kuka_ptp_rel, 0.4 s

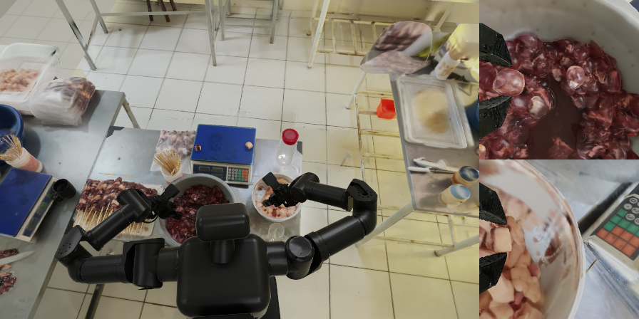R joints 98 -113 -69 -119 -90 37 -21, 385 -215 47, 32 25 -91, 62 -78 1, 38. L joints -13 71 -30 -130 55 63 -7, 346 243 60, 26 -31 -92, -78 -63 -1, 38. Camera -180 -44 1427, 51 -2 -86, -6 -100 -1

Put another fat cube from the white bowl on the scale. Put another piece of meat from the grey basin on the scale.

R: PTP_REL {A1 0.21, A2 -0.20, A3 0.01, A4 0.21, A5 -0.03, A6 -0.28, A7 -0.41}
R: GRIP(30.7)
L: PTP_REL {A1 -0.23, A2 -0.16, A3 -0.29, A4 0.25, A5 -0.01, A6 0.04, A7 -0.14}
L: GRIP(31.0)
